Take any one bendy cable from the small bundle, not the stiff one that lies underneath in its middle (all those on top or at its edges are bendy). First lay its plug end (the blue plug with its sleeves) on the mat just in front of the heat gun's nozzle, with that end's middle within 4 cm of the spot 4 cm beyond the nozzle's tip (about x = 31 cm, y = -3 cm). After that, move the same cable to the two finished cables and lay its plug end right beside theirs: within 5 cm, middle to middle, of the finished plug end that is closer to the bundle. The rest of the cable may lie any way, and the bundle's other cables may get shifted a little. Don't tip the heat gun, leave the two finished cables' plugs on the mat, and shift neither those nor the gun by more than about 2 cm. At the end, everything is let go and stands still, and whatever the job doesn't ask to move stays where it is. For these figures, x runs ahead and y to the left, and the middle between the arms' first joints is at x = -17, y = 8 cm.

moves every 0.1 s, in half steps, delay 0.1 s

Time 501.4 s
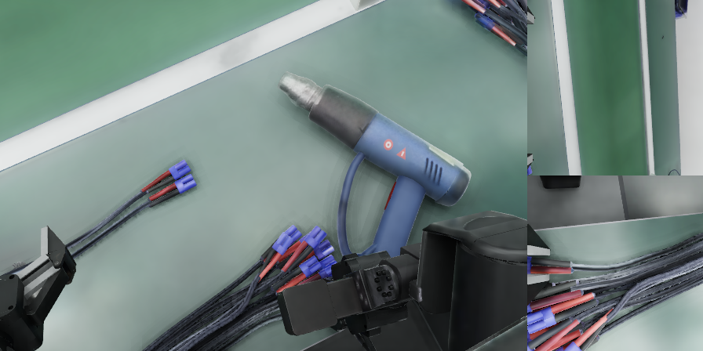C576 R520709262466594491474500596017e614642262 L435657276475558577595499531107e472651166

R499500497497500501485
R501500498498502499485
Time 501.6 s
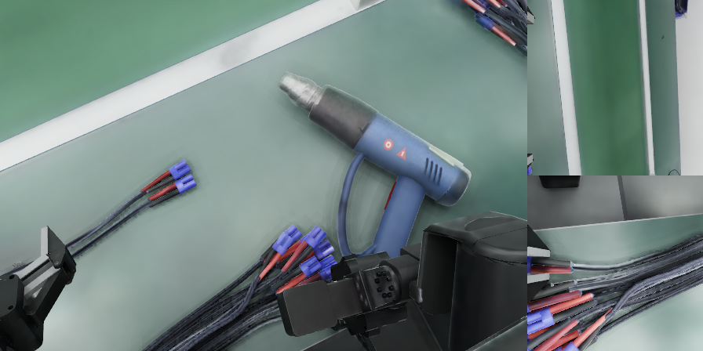C576 R520709262465593490473500596017e614642262 L435657276475558577595499531107e472651166

R500500500500502500485
R500484500499498502490
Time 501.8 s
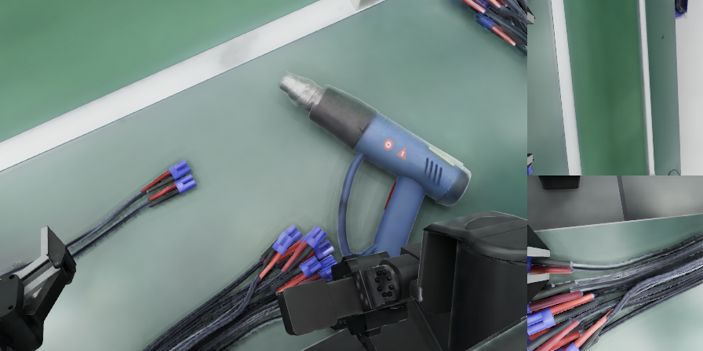C576 R520709262465593491474500597017e614642262 L435657276475558577595499531107e472651166

R499468502498494504490
R494446508498490508490
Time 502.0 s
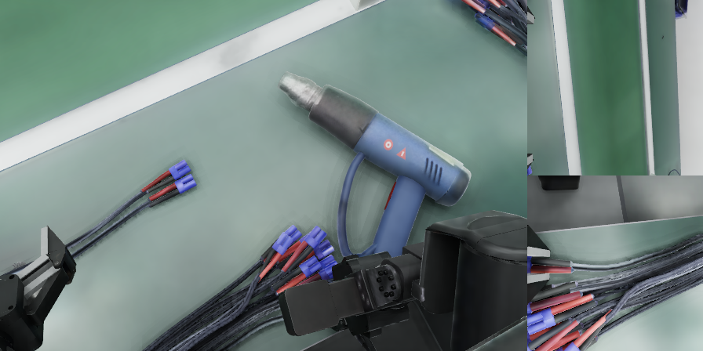C576 R520706262465593489472500596017e615641263 L435657276475558577595499531107e472651166

R492436512498484510490
R485430528497482512490
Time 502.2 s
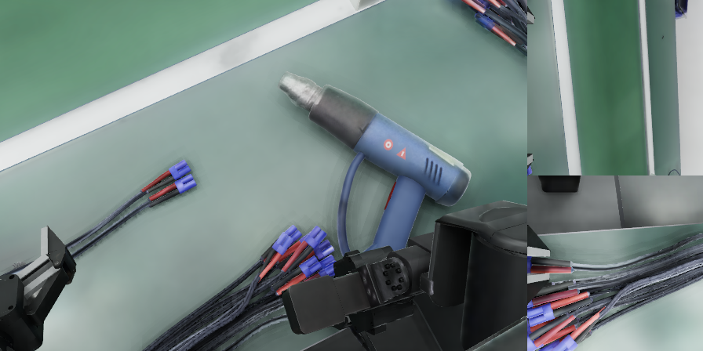C576 R520700262462592486467501594017e616639267 L435657276475558577595499531107e472651166

R480432542498480513490
R486458533500490509490
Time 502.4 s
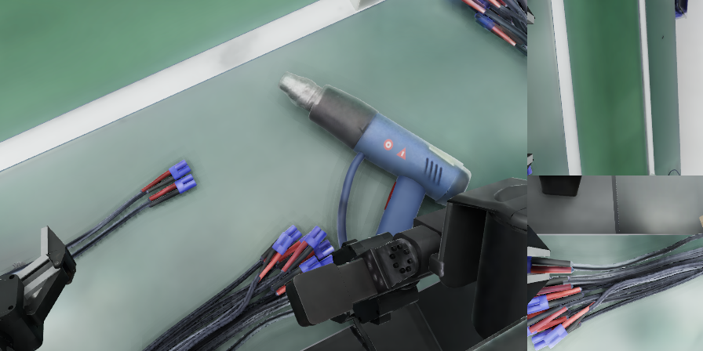C576 R518693265460590481460501592017e617636271 L435657276475558577595499531107e472651166

R494484517
hold
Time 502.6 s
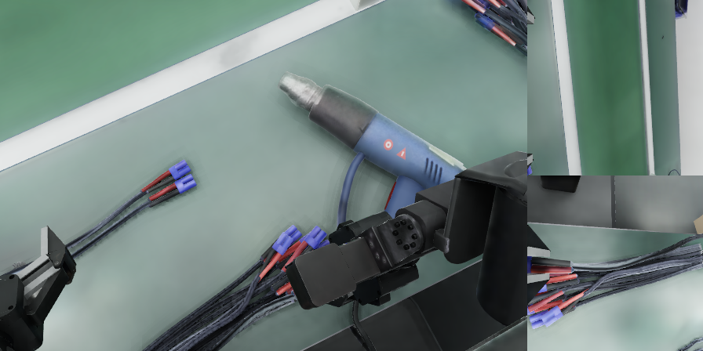C576 R517692267459589482459500591017e618635273 L435657276475558577595499531107e472651166

hold
hold
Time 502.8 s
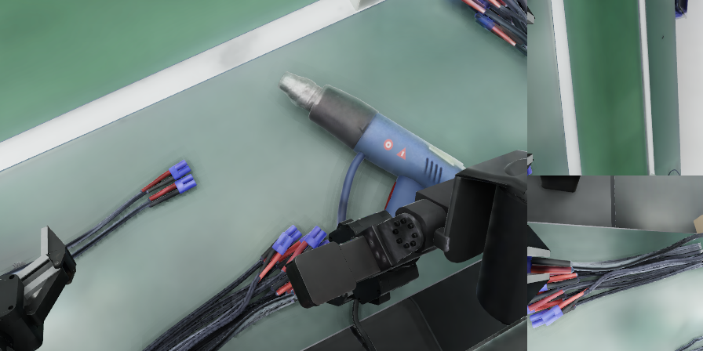C576 R517692267459589482459500591017e618635273 L435657276475558577595499531107e472651166

R488496525500490500490
R477492553501480498490
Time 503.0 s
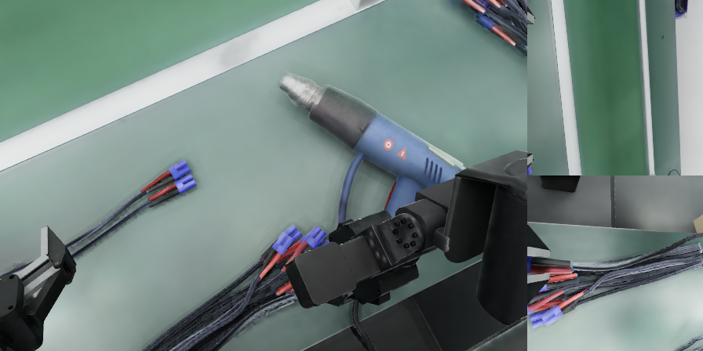C576 R516691267459589479457502590017e617634275 L435657276475558577595499531107e472651166

R481494555505486498490
R481494555505488498490
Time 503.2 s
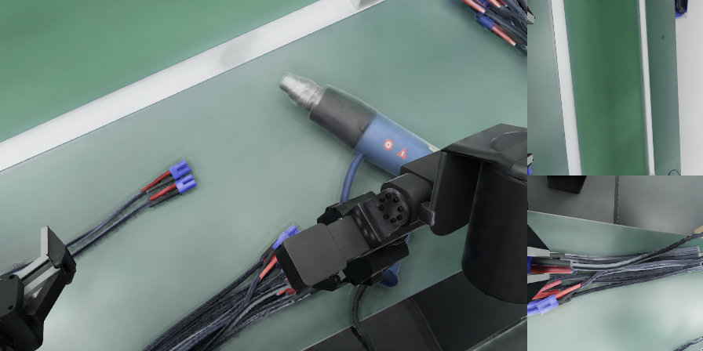C576 R514690274461590479452500588017e614633279 L435657276475558577595499531107e472651166

R477494558504480497490
R471492575505478498490
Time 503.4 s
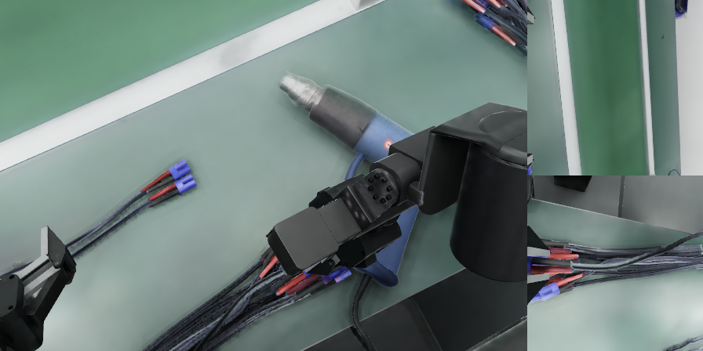C576 R512690279464590476446500584017e612632283 L435657276475558577595499531107e472651166

R470492577505480498490
R471494575505480498490
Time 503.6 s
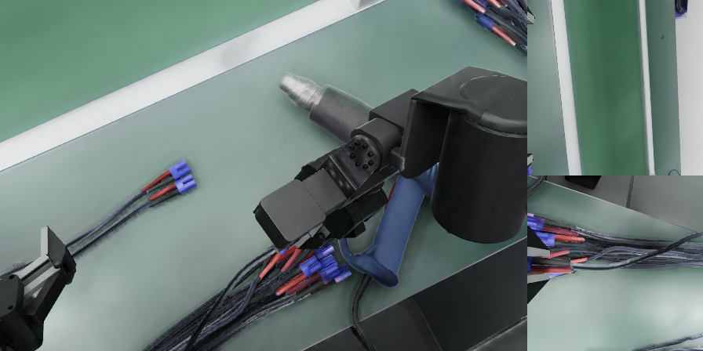C576 R510689286466590474439500579017e609630288 L435657276475558577595499531107e472651166

R471494575504478497490
R473496576504478497490
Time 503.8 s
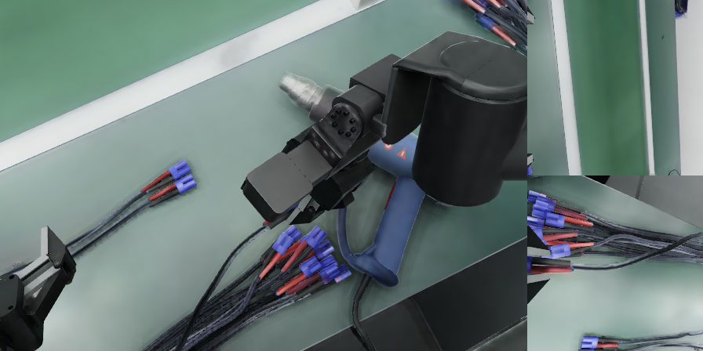C576 R507689292469591472433500574017e605628292 L435657276475558577595499531107e472651166

R474496578505480498490
R476496575504480497490
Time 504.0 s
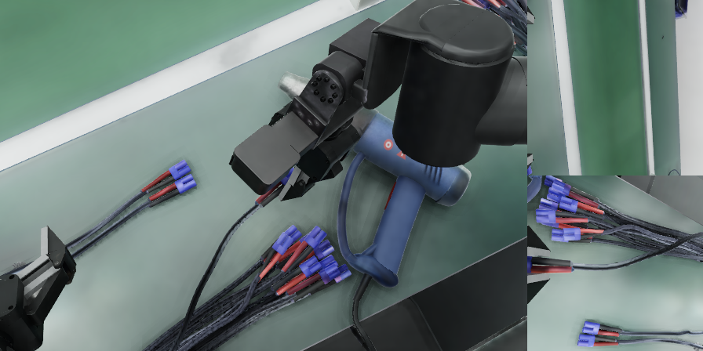C576 R504689300472592471427499568016e601627296 L435657276475558577595499531107e472651166

R474500574504480497490
R475504577504480497490
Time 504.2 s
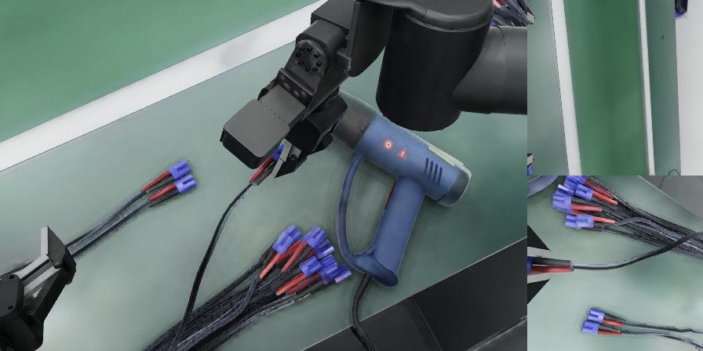C576 R502688307475592470422499563016e596625299 L435657276475558577595499531107e472651166

R478506576504478497490
R478510576504480497490
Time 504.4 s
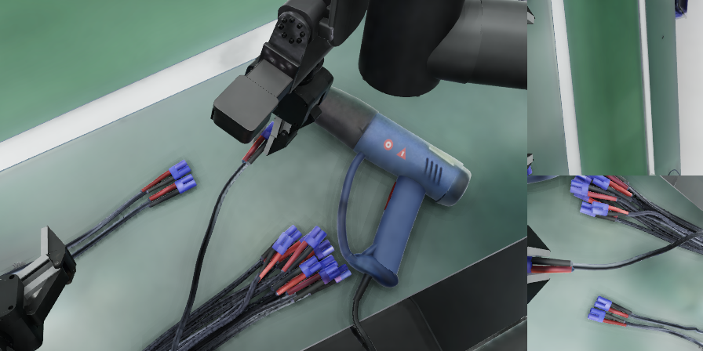C576 R500689314478592469417500556016e591624302 L435657276475558577595499531107e472651166

R478516574504482495490
R481520573506482496490
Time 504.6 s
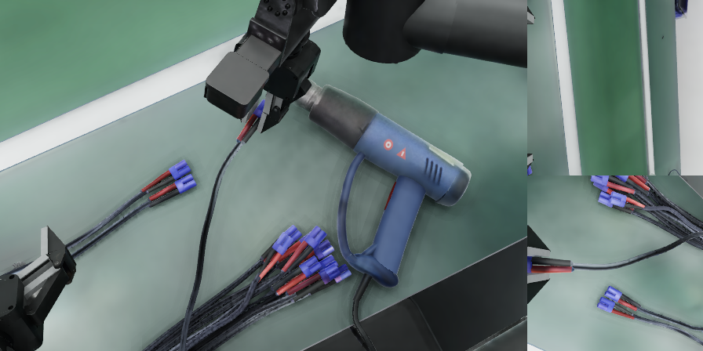C576 R497691321482593468413500550016e584622304 L435657276475558577595499531107e472651166

R485530568509488495490
R490540564512496493490
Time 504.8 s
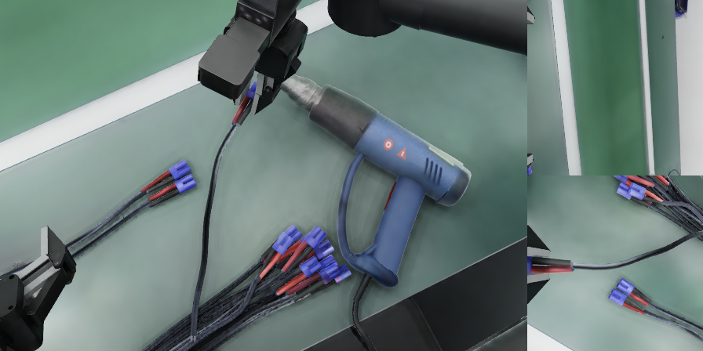C576 R496693328484594470411500545016e578621305 L435657276475558577595499531107e472651166

R490542553512498493490
R493528534506498496490
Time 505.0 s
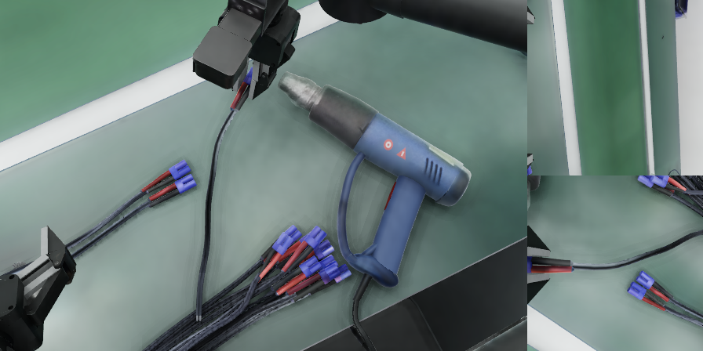C576 R495698333487596474410500544016e573621306 L435657276475558577595499531107e472651166

R498528523505498498490
R501532516505498498490
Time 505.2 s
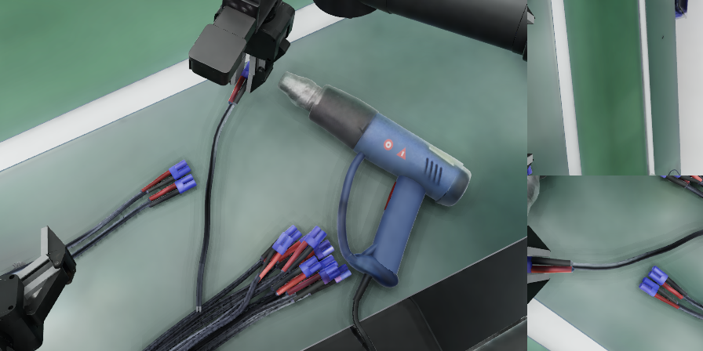C576 R494700335487596475410500544016e569621305 L435657276475558577595499531107e472651166

R501530512504498495490
R500524509
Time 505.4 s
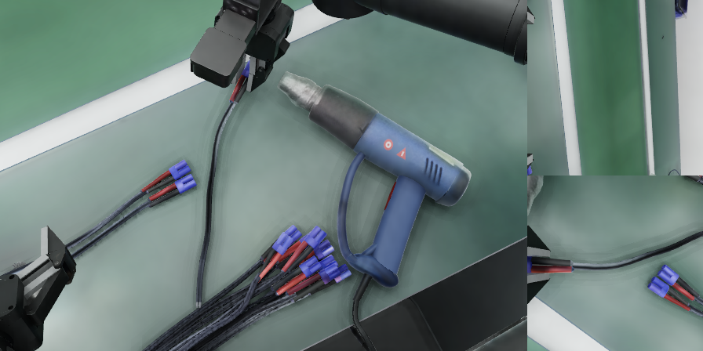C576 R495704336489597476410500543016e567621305 L435657276475558577595499531107e472651166

R500518509503498499490
R503516508
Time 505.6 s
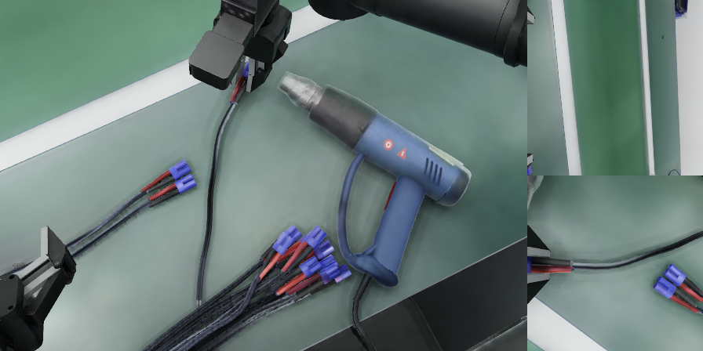C576 R495706337489597477410500543016e565621305 L435657276475558577595499531107e472651166

R501514507503500499490
R499512506
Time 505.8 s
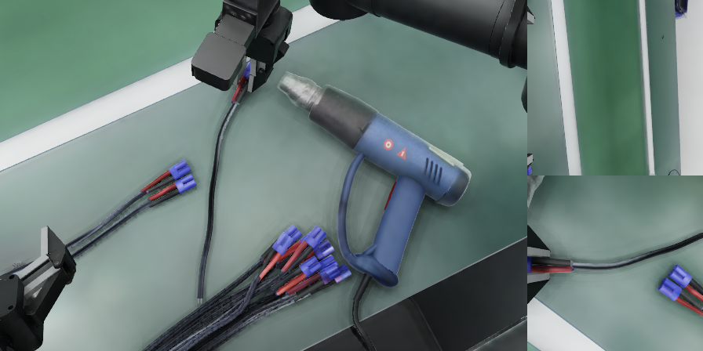C576 R495707337490597477410500543016e564621304 L435657276475558577595499531107e472651166

R500510504503498499490
R500510504
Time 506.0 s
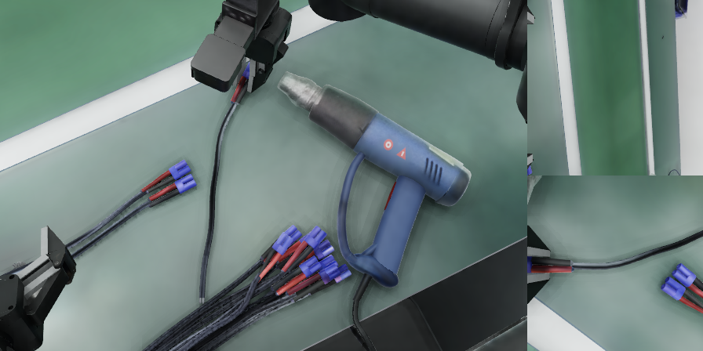C576 R494708338490597478409500542016e563621304 L435657276475558577595499531107e472651166

R502512505504500497490
R502510505
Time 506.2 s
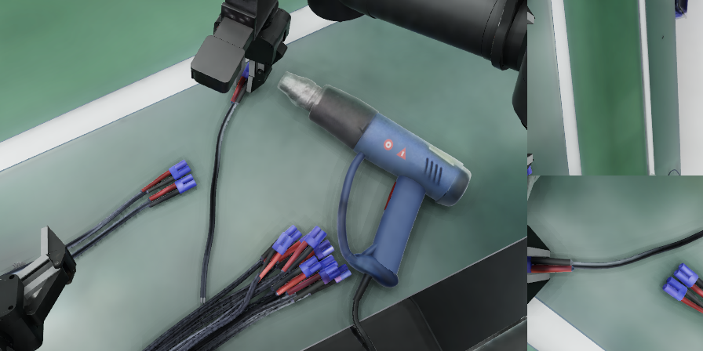C576 R494709338490597478409500542016e562621304 L435657276475558577595499531107e472651166

R503506504503500499514
R503504504502500501513
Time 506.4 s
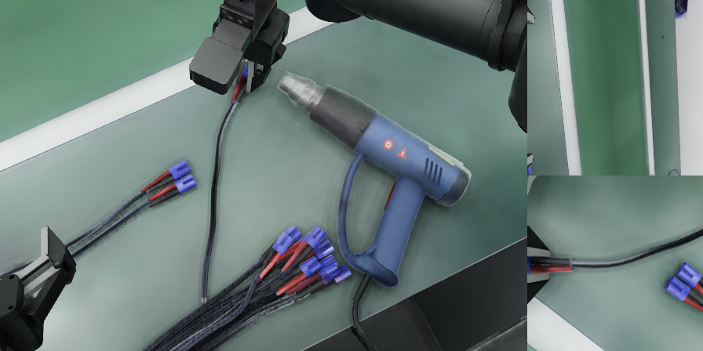C576 R494709338490597479409500542017e561621304 L435657276475558577595499531107e472651166

R504504502500500500511
R504502500
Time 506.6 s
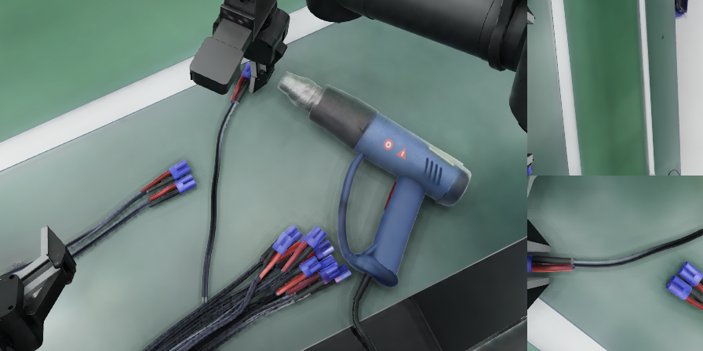C576 R494709339490597479409500542027e561621304 L435657276475558577595499531107e472651166

hold
hold
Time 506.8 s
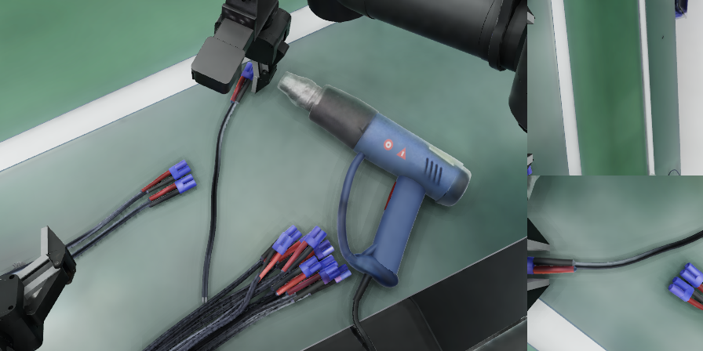C576 R494709339490597479409500542028e561621304 L435657276475558577595499531107e472651166

hold
hold
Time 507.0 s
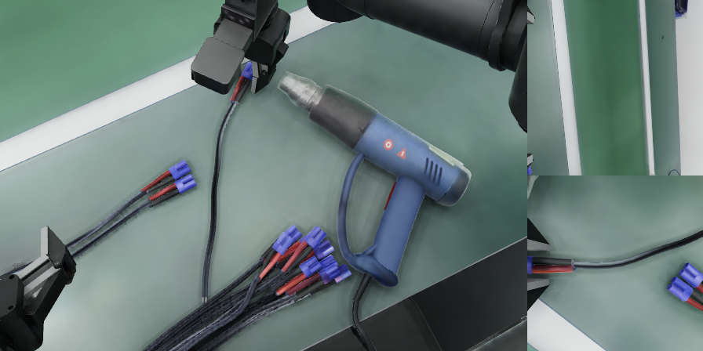C576 R494709338490597479409500542028e561621304 L435657276475558577595499531107e472651166

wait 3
R500500500500500500473
R500500500500500500473
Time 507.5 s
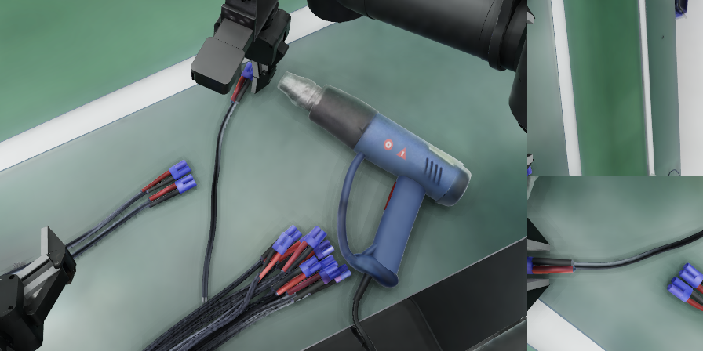C576 R495709338490597479409500542018e561621304 L435657276475558577595499531107e472651166

R500500500500500500483
R500500500500500500485
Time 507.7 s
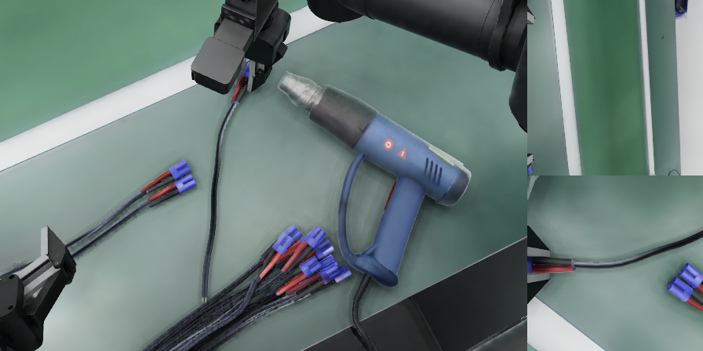C576 R495709338490597479409500542016e561621304 L435657276475558577595499531107e472651166

R500500500500500500485
R500500500500500500485
R497480492500506500490
R492458483500512500490
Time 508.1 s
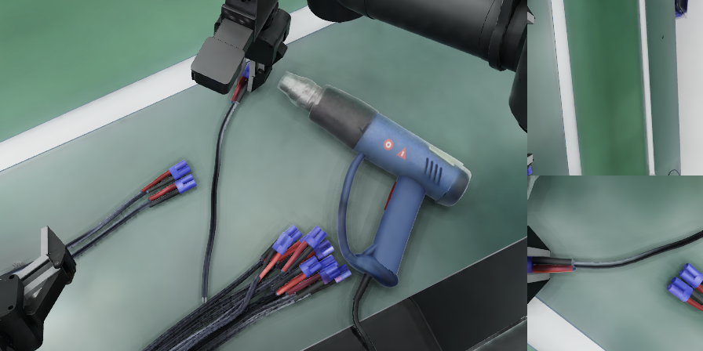C576 R495708338491597479410501544016e564621304 L435657276475558577595499531107e472651166

R482446467498522504490
R477446456497532507490
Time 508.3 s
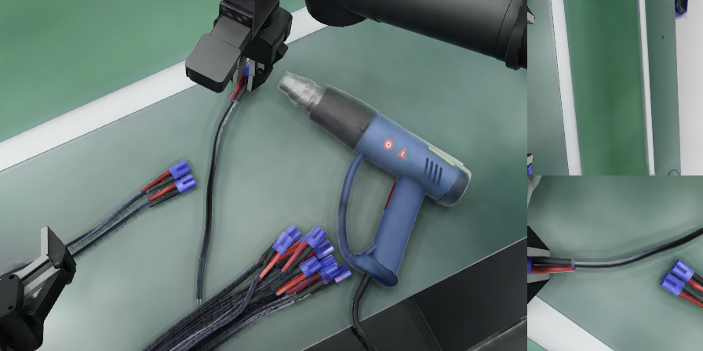C576 R494703336489597480414501551016e569622305 L435657276475558577595499531107e472651166

R475454446497534507490
R475460442496536505490
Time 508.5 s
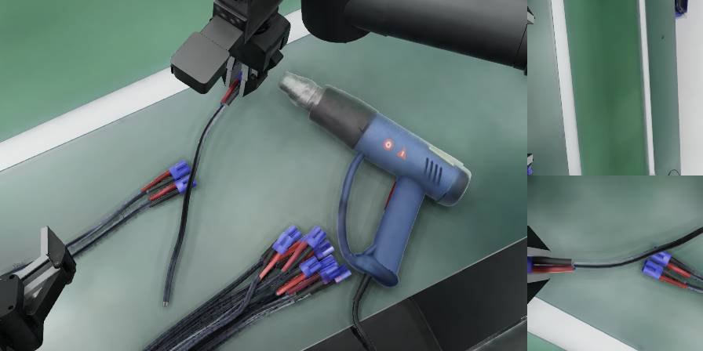C576 R492698331484597481422500562016e574624304 L435657276475558577595499531107e472651166

R473468436496534505490
R473474436497534507490
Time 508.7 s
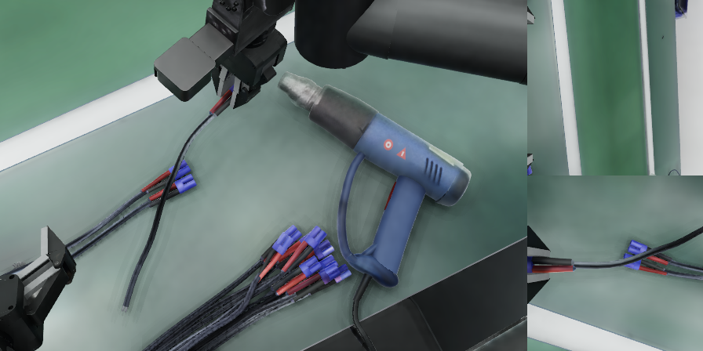C576 R489695325481596481431500572016e576626302 L435657276475558577595499531107e472651166

R471482435497536507490
R470486433496536505490
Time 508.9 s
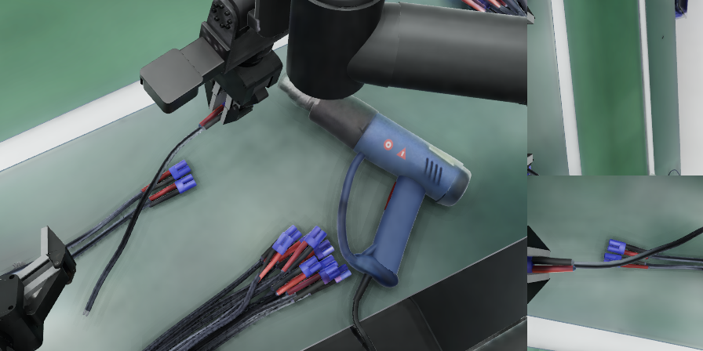C576 R487694319477596483441500581016e577629299 L435657276475558577595499531107e472651166

R465494428499526502490
R466502426500516500490
